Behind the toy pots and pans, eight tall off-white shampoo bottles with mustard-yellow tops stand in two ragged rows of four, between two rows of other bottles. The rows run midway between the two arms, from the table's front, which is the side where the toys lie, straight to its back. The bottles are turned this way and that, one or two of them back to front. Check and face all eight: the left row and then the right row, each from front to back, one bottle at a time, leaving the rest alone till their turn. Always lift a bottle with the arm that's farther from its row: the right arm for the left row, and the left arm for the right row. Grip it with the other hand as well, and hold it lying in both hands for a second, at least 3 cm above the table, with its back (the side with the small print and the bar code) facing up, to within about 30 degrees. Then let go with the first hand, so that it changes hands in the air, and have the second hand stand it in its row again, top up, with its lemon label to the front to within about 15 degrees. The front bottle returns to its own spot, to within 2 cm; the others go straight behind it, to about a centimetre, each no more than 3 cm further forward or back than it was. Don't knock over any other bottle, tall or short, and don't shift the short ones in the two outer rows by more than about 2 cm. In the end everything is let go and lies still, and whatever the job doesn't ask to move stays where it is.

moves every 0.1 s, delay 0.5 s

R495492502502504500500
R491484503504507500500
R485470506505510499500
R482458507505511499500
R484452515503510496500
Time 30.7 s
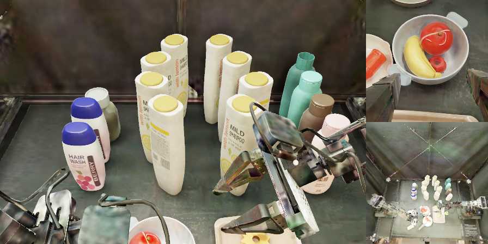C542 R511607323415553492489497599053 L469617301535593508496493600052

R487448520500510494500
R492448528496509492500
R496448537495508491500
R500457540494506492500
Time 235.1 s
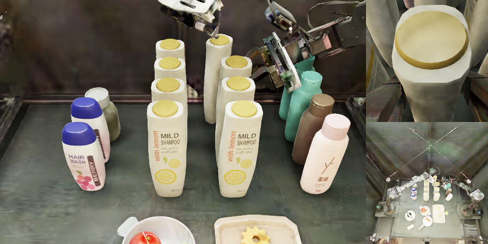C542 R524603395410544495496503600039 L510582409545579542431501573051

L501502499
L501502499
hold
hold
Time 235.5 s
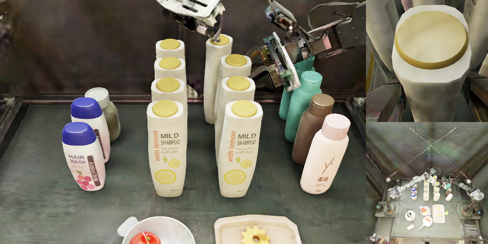C542 R524602395410542496497504600039 L511583409545579542432501573051

hold
R500501500 L508510506
R500504500 L515522514501501500500
R500504499 L512517512
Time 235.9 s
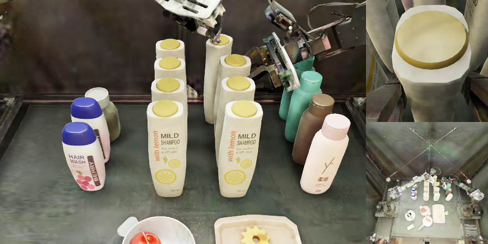C542 R524602395410542496497504600039 L511584409545579542432501573051

R500504500 L512513514
R500504500 L513514517
R500504500 L513515518
R501504500 L512512516
R500503500499500499514 L508506513
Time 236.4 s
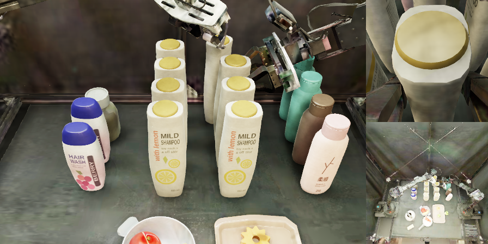C542 R524602395409542496497503600039 L514588411545579541432500573051

R500501500499500499509 L506504511
R503500500500500499507 L503500507
R506498501 L500497505
R512495501 L499496504
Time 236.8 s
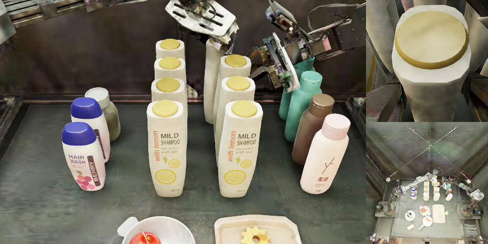C542 R524603395409542496497503600039 L520595416545579541432500574051

R516492501 L498496503
R523487503 L498496504
R526483503 L498496504
R528481503502502497505 L498497502500501500460
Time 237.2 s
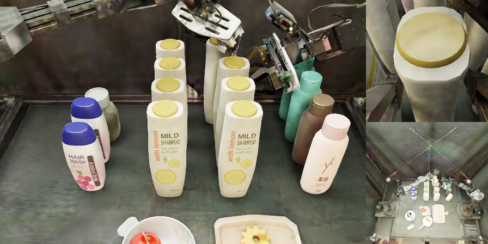C542 R524602395409542496497503600048 L522597418545579541432500574051

R529481503505503495505 L499498502500501500460
R524481500508504492500 L500498501500500499461
R519481498510505491500 L500498500500500499463
R513482495512506490500 L500498500500500500463
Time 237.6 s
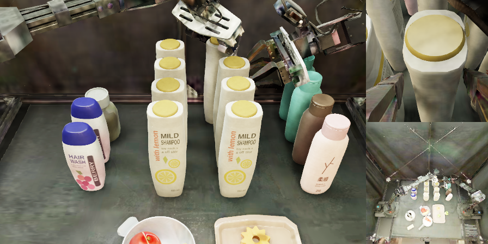C542 R529597394409541495496503600048 L521597418545579542432500574051

R509483492513506490500 L500498500500500500463
R504484489514506490500 L500493500
R502485488515505489500 L500488499
R500486488516506490500 L500476499
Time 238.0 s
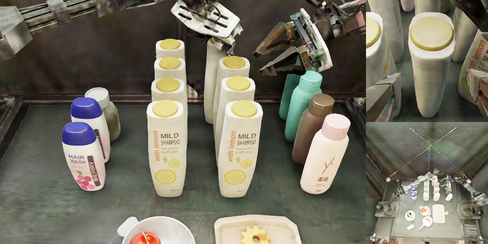C542 R537589394412547503500494600052 L521597419546579541433500574037

R500487488517505490500 L500468499
R499490490515504491500 L498461496502502498490
R500492493514504493500 L495459492502504499490
R499494494513504494500 L493455489503505498490
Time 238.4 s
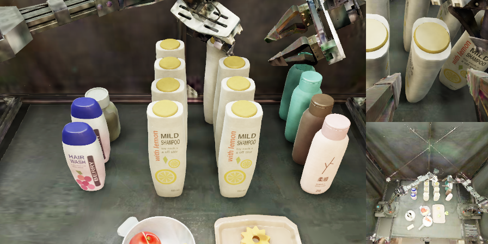C542 R539581391418555517505477597052 L521596419545579541433500574037

R499494495512503495500 L493446486505507497490
R499495495512502495500 L493441484508508497490
R499495496512502495500 L494437482510508496490
R499498498509502496500 L495449484508506496490
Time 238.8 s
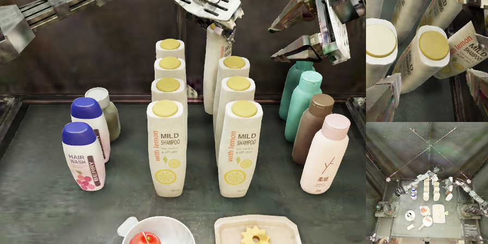C542 R538576386424558531506459591052 L520587418545580540434499575037

R498498497510502496500 L498452479510508497490
R499497497512502496500 L498451477514509499490
R498496496512501497500 L498453477514509499490
R497495495514500497500 L499456473516510500490
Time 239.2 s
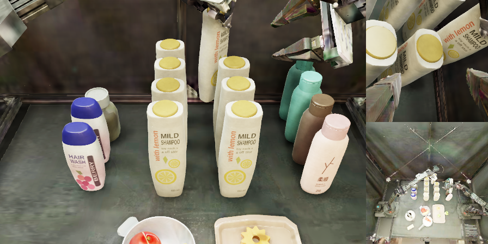C542 R538572382428556541506447584052 L518575416548578541440495580037

R497494495517500496500 L499457470518511500490
R496493493519498496500 L501461465520512501490
R495493493520497496500 L502464463521513501490
R496493494519498497500 L503472462522513501490
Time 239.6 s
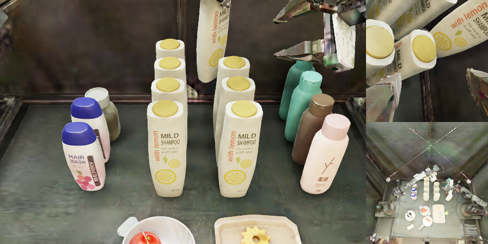C542 R537570380430553548506437577052 L517563411552572546447484584037

R495494494519498497500 L502478464522512501490
R494495493520497497500 L503486465522511502490
R494496494520497497500 L503491467523511502490
R494497494520497497500 L503498469523511501490
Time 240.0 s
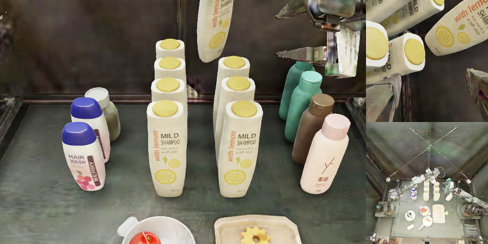C542 R537567377432545558504424564052 L518553401556563553460465584037

R494498494519497498500 L504500471523512501490
R494499495518497498500 L503503473523511501490
R494500495517498498500 L503505475523511501490
R494501496515498498500 L502507477523511501490
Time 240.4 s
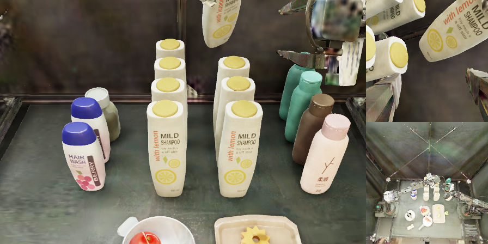C542 R537564374431533565503412548052 L520551390561552560473443577037

R494502496513498498500 L502508477523512502490
R494503498508498498500 L500503484516508501490
R494505499505499498500 L500502486515508501490
R494506499502499498500 L499502487515508501490
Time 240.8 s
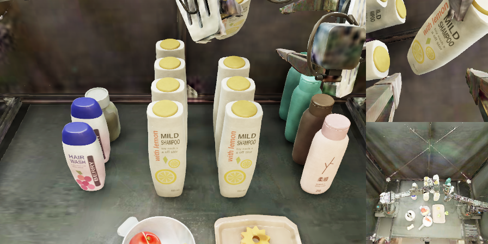C542 R536563372430520569503405530052 L521554382568537563483425563037

R494506499 L500502487515508502490
R494506499 L500501488514507502490
R495506500 L500499489513507502490
R496504500 L500499490513507501490
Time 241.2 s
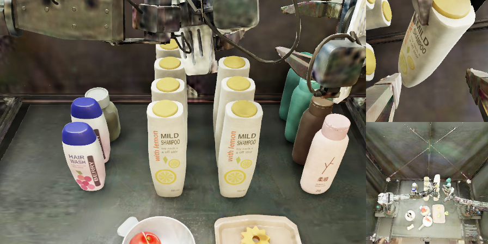C542 R536562371429512570503402520052 L522559378574528562490414550037

R498503500 L499497491512506501490
L499498492513506502490
L499498492514506502490
L498496493511505501490
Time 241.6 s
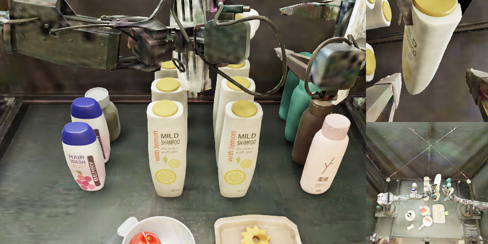C542 R535562371429512570502402519052 L523562375579520558498407536037

L498495495507502500490
L497493498503500499490
L496492500
L497492499
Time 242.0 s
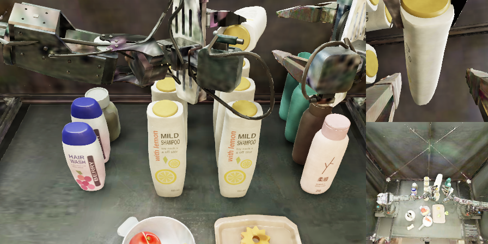C542 R534563371429513569501402519052 L524564372583515554503403523037

L497492499
L497494499
L498496500
L500498499
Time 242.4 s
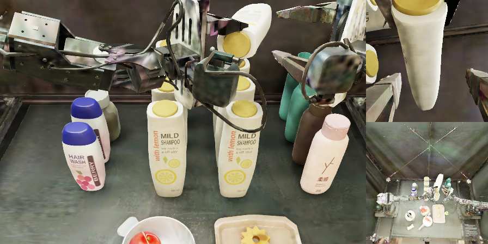C542 R534563371429513569501402519052 L524565371584514552505402518037

hold
hold
hold
hold
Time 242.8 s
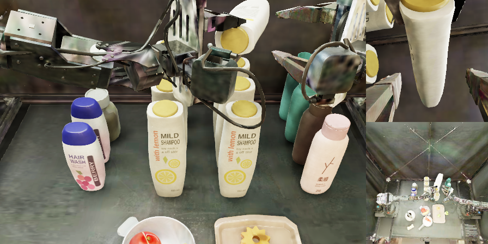C542 R534563371429513569501402519052 L523563372584513554504402517037

hold
hold
R491500506
R483501510500500499500
R485499510
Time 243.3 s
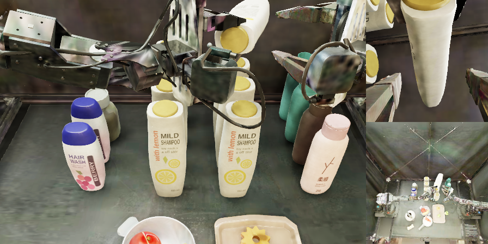C542 R534563371429513569501402519052 L523563371584512553504402517037

R486497511
R486496510
R486497511501501500500
R491495508
R493495506
R493495506
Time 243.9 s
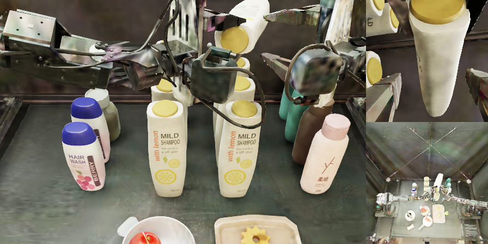C542 R530565373429515569499402520052 L523563371584512553504402517037

R493495507
R494494507
R493495507
R493495507
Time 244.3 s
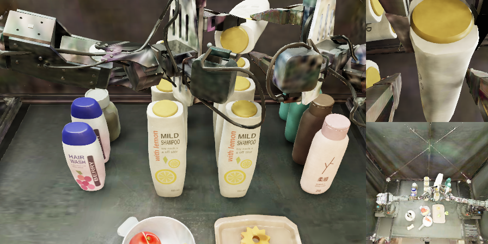C542 R526566375429515569498402519052 L523563371584512553504402517037

R495495506
R497495504
R499495503
R500494503
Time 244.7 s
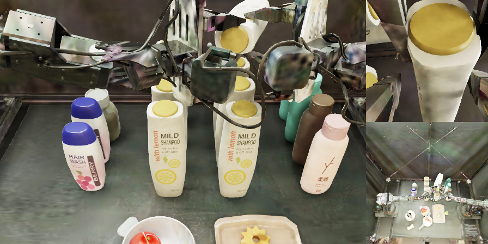C542 R523566377429515569498402519052 L523563371584513553504402518037

R500495502
R500495502
R500496502
R500496502500500501460
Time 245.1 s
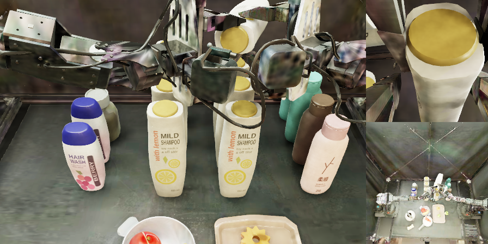C542 R522566378429515569498402519052 L523563371584513553504402518037

R500498501500500501460
R501500500500500500462
R501501500500500500462
R501501500500500500462
hold
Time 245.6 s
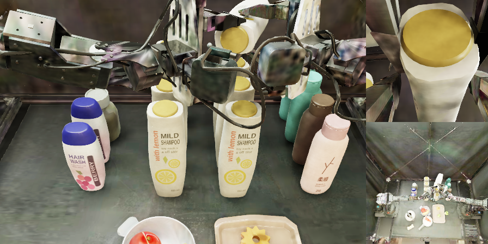C542 R522565378429514569499402519040 L523563371584513553504402518037

hold
hold
hold
hold
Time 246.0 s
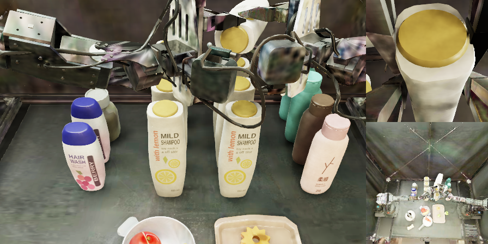C542 R522565378429514569499402519040 L523563371584512553503402517037

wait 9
L500499500500500500516
L499500500500500500516
L500501500500500500514
R500498501 L500502500
R499496500 L500503500
R499497500 L500503500
R499498500
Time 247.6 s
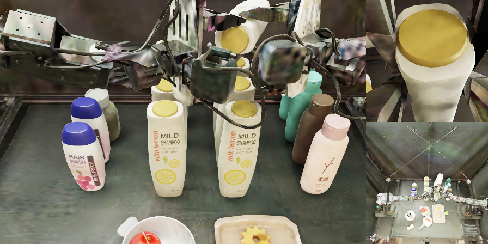C542 R522566378429515569499402520040 L523563371584512553504401517049

R499498500 L497504501
R499497500 L494506501
R504499501497502501490 L484506503
R509501503493505502490 L475506506
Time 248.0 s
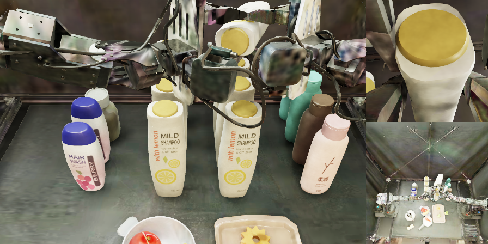C542 R522566378429515569499402520040 L523562371584512553503401517051

R512500505488506502490 L466504502
R514499506485507502490 L459502500
R509495504488505503490 L470504500
R506491504489504505490 L471508495
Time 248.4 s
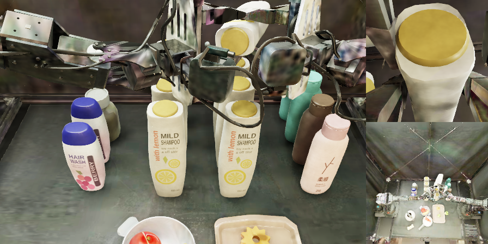C542 R523566378429515569498402520040 L521563371584511553503402517051

R504489504489503505490 L467509491
R505487506489503505490 L463508486
R503488503492502505490 L474509488
R502486504491502505490 L474511488499500503500
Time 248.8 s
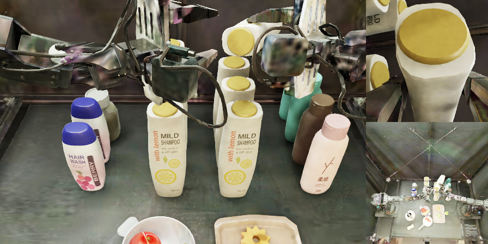C542 R527568380435526572500406534040 L510560370584510553501401517051

R501485505490502506490 L469513487500499504500
R502483507489502507490 L464511483500500504500
R501485505492502506490 L474512487499500503500
R500482507491502507490 L475513488499500503500
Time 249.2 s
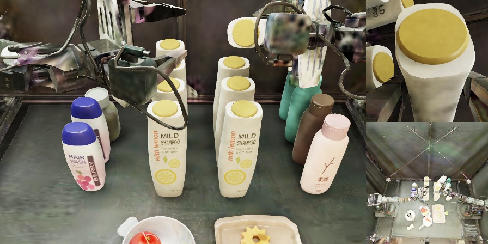C542 R529567383438533571504410544040 L499559366584509553500401517051

R500480510488502508490 L471514487500500504500
R500481509490502508490 L477513488500500504500
R499483512488502509490 L489514494500500504500
R498482513485502510490 L499516499500500504500
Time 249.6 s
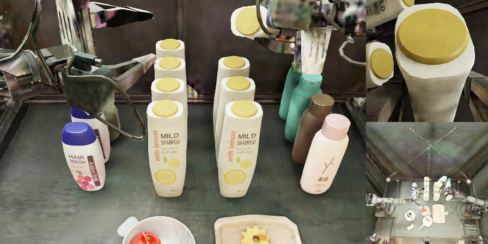C542 R531565385440539570508416554039 L487558361584509553500401517051

R498480519483502512490 L502516501500500505500
R499481521481502513490 L502515501500500504500
R497483522481500514490 L503515501500500504500
R496486522481499515490 L503515501500500504500
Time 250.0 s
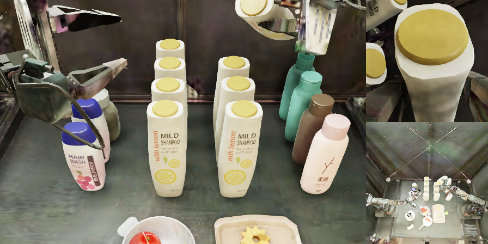C542 R532561388440544566514424563039 L479557357584509553499402517051

R495491523481498517490 L503512501500500504500
R495495522481496518490 L502509501
R494503523481495518490 L501505501
R493509523482494518490 L500503501
